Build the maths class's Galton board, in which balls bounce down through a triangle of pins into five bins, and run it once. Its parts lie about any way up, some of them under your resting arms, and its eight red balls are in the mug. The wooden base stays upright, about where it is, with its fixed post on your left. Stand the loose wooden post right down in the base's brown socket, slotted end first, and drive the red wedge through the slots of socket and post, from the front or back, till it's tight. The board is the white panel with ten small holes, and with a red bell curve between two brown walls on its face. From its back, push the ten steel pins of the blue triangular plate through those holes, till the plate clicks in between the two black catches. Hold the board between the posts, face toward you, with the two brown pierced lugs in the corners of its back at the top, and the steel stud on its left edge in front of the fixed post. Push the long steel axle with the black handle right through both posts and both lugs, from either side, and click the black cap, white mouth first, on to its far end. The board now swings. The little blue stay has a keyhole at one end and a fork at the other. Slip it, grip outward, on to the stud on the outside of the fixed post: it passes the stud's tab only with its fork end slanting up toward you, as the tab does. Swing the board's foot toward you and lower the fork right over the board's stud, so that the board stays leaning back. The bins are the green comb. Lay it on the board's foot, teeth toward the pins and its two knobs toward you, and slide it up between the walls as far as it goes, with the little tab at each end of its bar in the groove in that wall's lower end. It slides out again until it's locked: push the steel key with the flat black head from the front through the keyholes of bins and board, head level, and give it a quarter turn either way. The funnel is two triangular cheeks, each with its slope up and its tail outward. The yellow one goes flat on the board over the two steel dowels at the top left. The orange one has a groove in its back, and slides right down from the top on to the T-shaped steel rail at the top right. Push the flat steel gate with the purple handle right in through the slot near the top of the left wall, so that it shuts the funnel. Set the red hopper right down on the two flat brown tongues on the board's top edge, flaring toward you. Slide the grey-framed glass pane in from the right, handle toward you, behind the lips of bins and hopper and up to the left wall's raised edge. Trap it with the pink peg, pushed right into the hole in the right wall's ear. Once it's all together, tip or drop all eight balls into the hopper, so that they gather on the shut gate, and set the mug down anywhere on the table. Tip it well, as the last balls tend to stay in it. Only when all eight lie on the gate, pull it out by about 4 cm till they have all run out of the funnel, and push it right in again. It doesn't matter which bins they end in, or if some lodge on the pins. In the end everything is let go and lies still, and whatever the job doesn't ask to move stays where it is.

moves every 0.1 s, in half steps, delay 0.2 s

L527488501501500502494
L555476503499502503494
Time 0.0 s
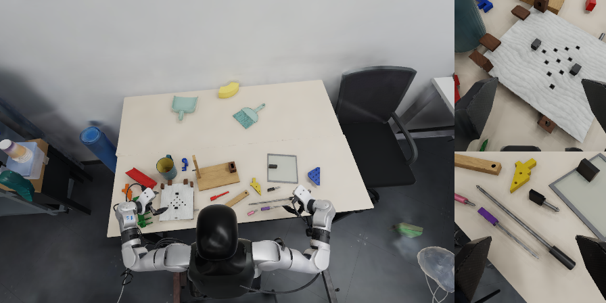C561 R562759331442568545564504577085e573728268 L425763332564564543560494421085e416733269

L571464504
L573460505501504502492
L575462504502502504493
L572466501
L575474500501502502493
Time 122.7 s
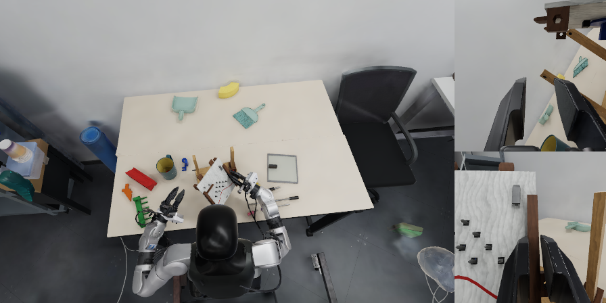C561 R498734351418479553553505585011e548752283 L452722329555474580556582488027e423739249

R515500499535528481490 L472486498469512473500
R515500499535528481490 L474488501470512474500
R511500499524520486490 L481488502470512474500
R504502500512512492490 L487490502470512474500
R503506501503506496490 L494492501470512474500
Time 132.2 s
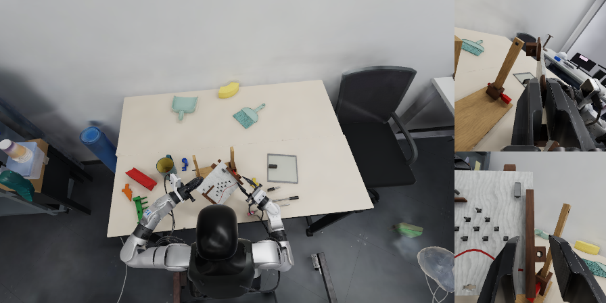C561 R509737345427474563568476569028e550753270 L473721341579499561554454430005e414729273

hold
R527490505 L504472509503508507496
R554480507 L507444519507514514496
R572472512 L510430522507520514496
R578466514 L508442521504520514496
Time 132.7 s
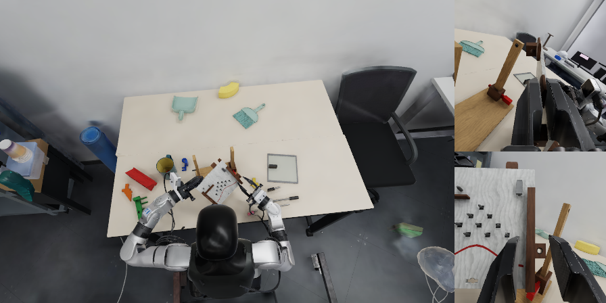C561 R512736345426475562567475570028e552752271 L474715342581500558553460426005e415726277

R580464515 L507452523503522516496e515466564
R578464514 L503460525501518517496e519472564
R580464515 L503484530502518519496
R583462516 L501506530501518521496
R580464515 L501514530505518520496
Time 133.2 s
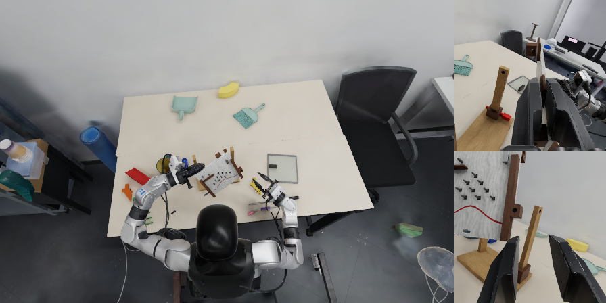C561 R528731348426476562567476570028e559747273 L477701347590506543543472414005e417717290

R581464512 L502536532505516520496
R581464512 L504554531508518521496
R579462513 L505556529509516520496
R555472509 L501532520509510514496
R530482503 L501528515509510509496
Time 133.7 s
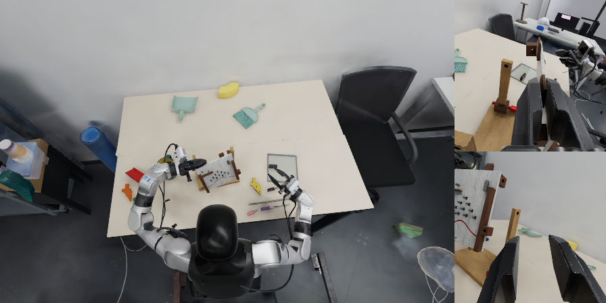C561 R543725350426476562567476570028e563742277 L478709353594517530533480408005e421716298

R513486500 L504524514509510509496
R509484500 L505526515509510509496
R510486502 L503520512508508507496
R510486502 L502514510507506506496
R507490501 L503510507507506506496
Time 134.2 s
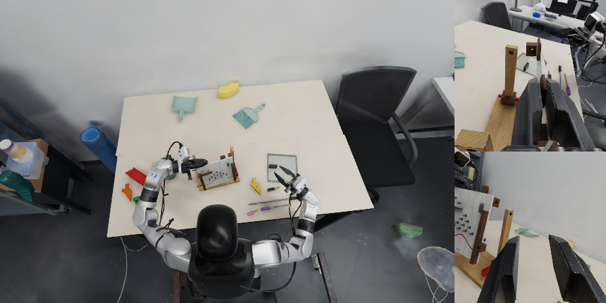C561 R547724351426475563567477570028e564741279 L478717356594522524528485405005e424717302

R503492501 L503508507507506506496
R500496500 L505506506506506504496
L505504506506504504496
L505502506506504504496
L504496505505504502496
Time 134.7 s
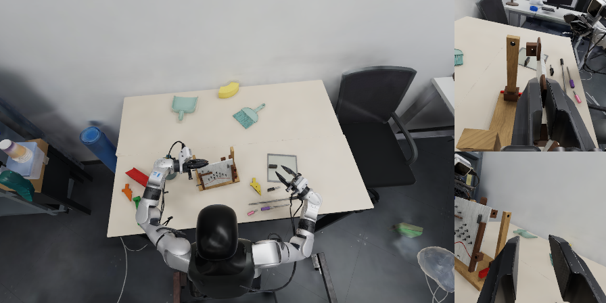C561 R547723351427474563568476570028e564740279 L479722357594525521525488404005e426718303

L504492503
L503488501
L504488500
L504488500
L504488500
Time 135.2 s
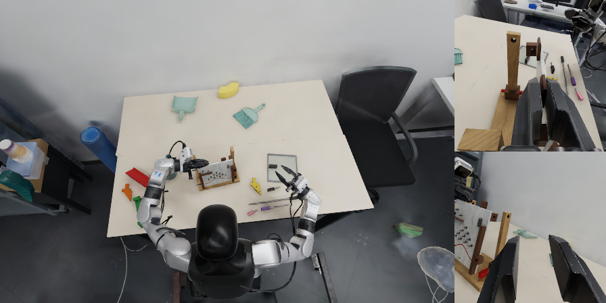C561 R547723351427474563568476569028e564740279 L479723358594526520524489404005e427718304

L503490501
L502494499
hold
hold
hold
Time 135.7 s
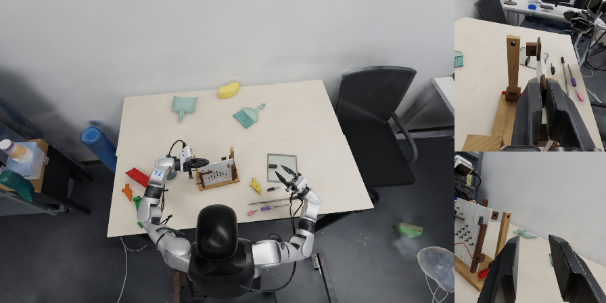C561 R547723351427474563568476569028e565739279 L479721358595526520523490403005e427718305

R505512497495498485500 L502498504500506500496
R510524493487496468500 L502498510500512500496
R516538492482494458500 L499500516500508500496
R515546490479494457500 L493508517
R516548492478496458500 L493508512
R515546490479496457500 L496504511
R517548490478496458500 L498504505
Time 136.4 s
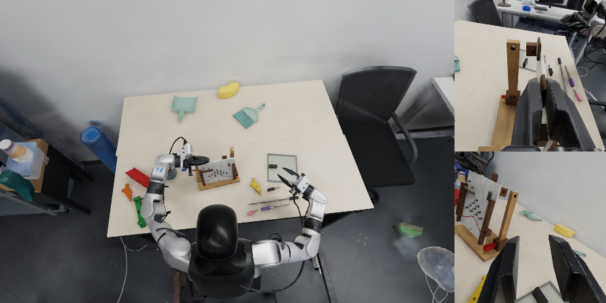C561 R550728349421501561557466575028e569734279 L479720360596524516518490402005e430717307

R519546489478496458500 L499504503
R520546491479496457500 L498504501
R522546490479496457500 L496504500
R522546490479496457500e513460500 L494504501
R522540490479496457500e512456501 L494502501
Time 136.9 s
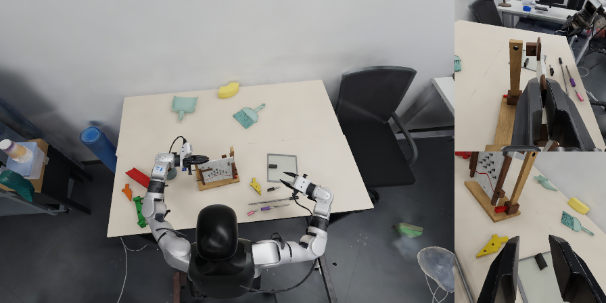C561 R553737347424535555541461582028e572726279 L479721361596524516519490402005e431716308

R522542490479496457500 L494502501
R522544490480498458500 L496500500
R522540490481498456500 L495500504
R524538491481498456500 L495500509
R524538491481498456505 L495500513
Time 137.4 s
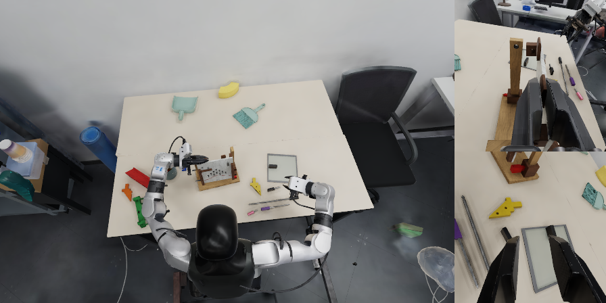C561 R557745344438565544524462589028e574719279 L478721360596524515518490402005e431716308

R526538490481498456505 L495504513
R528538489481498456500 L496504515499494503496
R529536491481498456500 L496504515499492503496
R529536491481498456500e497476512 L497504517499492503496
R530538488480498454500e497480512 L497504517499494503496
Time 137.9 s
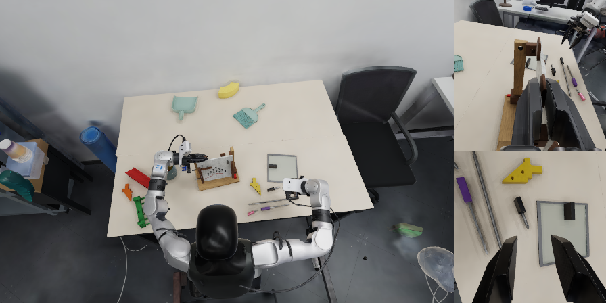C561 R560752342460586532508469595033e574714281 L478720363596524517519490402005e433715310

R533540485480498454500 L497504517
R531540485480500454500 L496502515499496503496
R533536486482500453500 L498504510
R532536489482498453500 L497504504
R532532489483498455500
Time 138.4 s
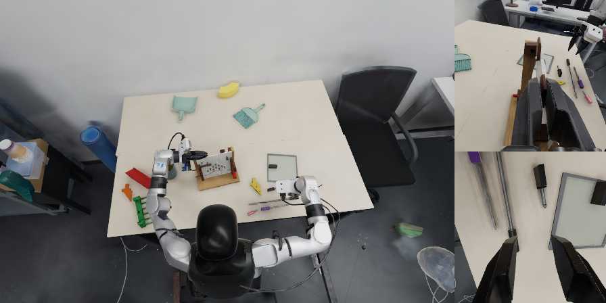C561 R564759340489598519495481598033e573712285 L477720366595525520523490403005e435714311

R531526492486500460500
R530520493488502466500
R522512496494502478500e495492513
R519508498495502480500e496490511
R518512496493502481500
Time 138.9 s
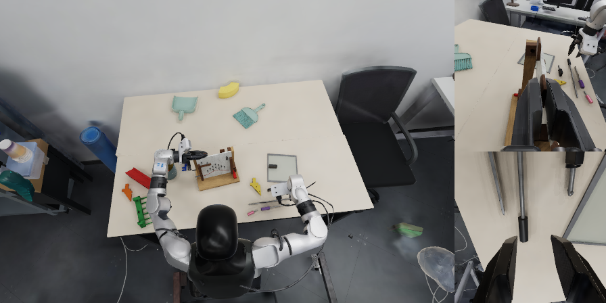C561 R568764338513599508488493599033e572714289 L477720366595525520524490403005e435714311

R515518495492502479500
R521514497493500477500
R518506500495500480500
R515500504498502487500
R512496506501504493500e498490505
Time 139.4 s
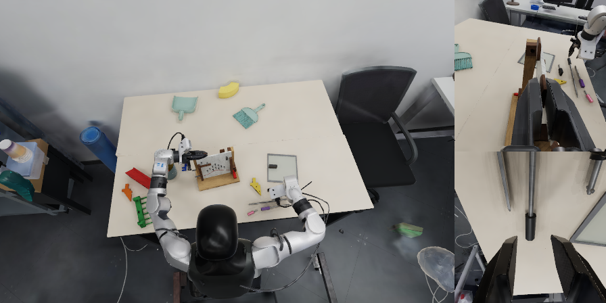C561 R569768336525597503485500599033e571714291 L477721366594526520524490403005e435714311

R510496506502504495500e500488504
R508498503
R509502500
R507498501
R505496502
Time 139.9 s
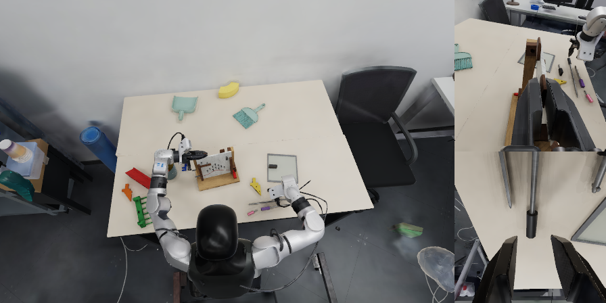C561 R570768336528596502486502599033e570714292 L477721366594526520524490403005e435714311

R504496503
R502498504
hold
hold
hold
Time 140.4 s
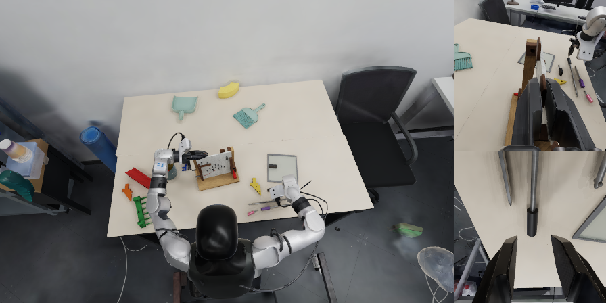C561 R571767336528596502487501599033e570714292 L477721366594526520524490403005e435714311

hold
R505514502
R508526503501500502500
R509530500
R508528498500498500496
R506526499
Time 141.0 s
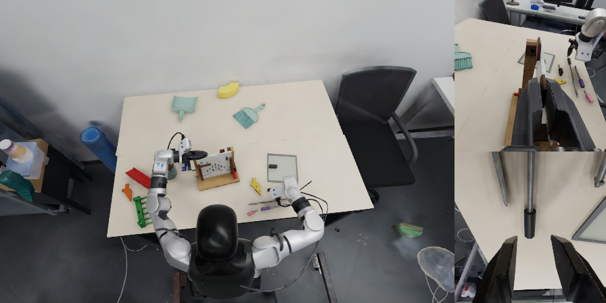C561 R572770337528596503487500599033e570714292 L477721366594526520524490403005e435714311

R505524497
R505518497
R505516497
R505518497
R507520497e498498505
